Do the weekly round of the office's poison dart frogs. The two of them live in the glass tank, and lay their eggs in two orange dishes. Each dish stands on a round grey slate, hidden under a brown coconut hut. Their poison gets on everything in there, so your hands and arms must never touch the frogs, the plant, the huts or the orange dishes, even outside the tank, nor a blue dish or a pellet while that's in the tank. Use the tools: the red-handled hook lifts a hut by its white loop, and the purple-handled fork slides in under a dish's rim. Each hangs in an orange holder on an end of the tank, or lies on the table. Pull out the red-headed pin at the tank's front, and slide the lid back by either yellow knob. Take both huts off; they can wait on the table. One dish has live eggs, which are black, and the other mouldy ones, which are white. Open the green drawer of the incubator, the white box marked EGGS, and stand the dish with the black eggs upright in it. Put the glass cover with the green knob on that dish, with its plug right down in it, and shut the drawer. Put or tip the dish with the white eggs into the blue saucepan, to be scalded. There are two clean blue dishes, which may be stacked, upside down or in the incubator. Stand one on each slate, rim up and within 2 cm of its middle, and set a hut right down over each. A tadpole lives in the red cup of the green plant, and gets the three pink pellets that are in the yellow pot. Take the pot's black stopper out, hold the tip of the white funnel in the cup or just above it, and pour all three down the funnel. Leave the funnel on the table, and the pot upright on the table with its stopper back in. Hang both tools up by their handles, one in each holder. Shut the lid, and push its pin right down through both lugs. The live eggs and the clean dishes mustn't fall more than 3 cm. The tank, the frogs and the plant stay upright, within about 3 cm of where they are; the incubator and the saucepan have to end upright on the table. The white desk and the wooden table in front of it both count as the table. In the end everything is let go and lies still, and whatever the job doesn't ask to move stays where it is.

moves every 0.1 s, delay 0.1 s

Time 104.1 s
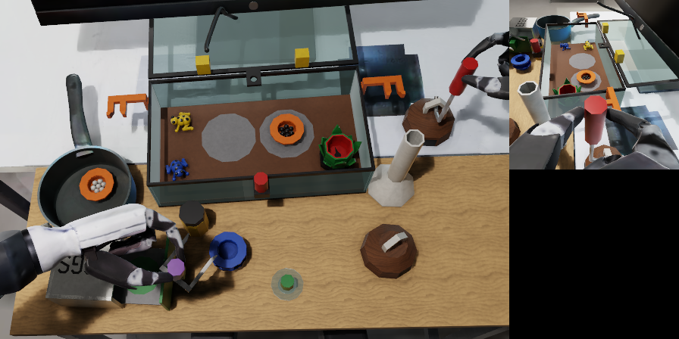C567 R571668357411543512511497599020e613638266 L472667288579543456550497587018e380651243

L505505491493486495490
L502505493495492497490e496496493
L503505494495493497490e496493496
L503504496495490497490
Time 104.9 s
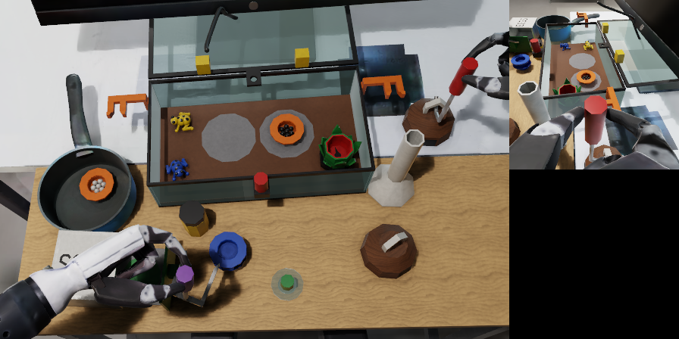C567 R571668357411543512511497599020e613638266 L475668285593529476524504597018e378652238

L501500497
hold
hold
hold
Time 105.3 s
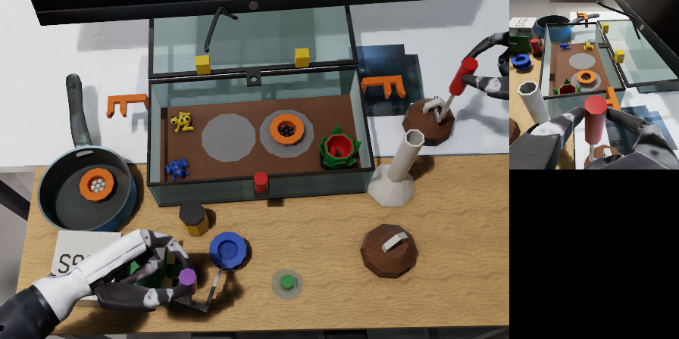C567 R571668357411543512511497599020e613638266 L476668284593528477523505597018e377651238

hold
L500500501500500495490
L500501502499501491490
L499511502498500493490
L501517501498500495490
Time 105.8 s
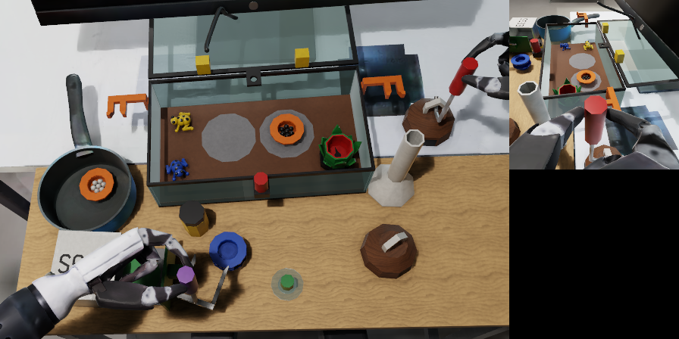C567 R571668357411543512511497599020e613638266 L476668285595521476524503597018e377652237

L502515499498501497490e503508500
L502514499e502504501
L500511500
L501509501
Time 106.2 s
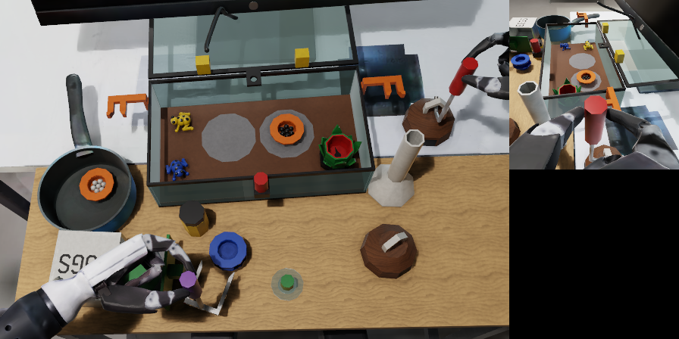C567 R571668357411543512511497599020e613638266 L476673285595517475525504597018e378655236

L501508501
L501509500
L501509500
L502507499
